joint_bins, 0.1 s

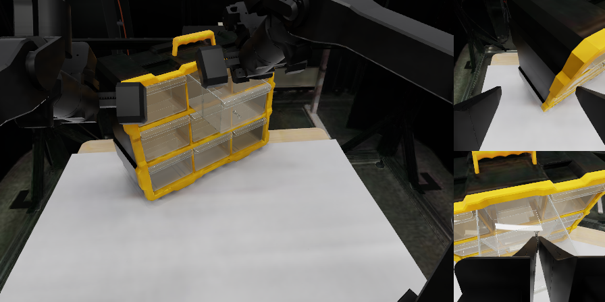R joints 30 95 103 -49 11 9, 412 -28 308, 74 21 -64, 27 -96 1, 1. L joints -1 69 73 -44 -1 0, 351 225 272, 77 0 -64, -1 -100 -1, 85. Camera -106 40 538, 78 -7 -62, -8 -100 0

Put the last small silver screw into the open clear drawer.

128 129 131 126 128 128 90 128 128 128 128 128 128 253
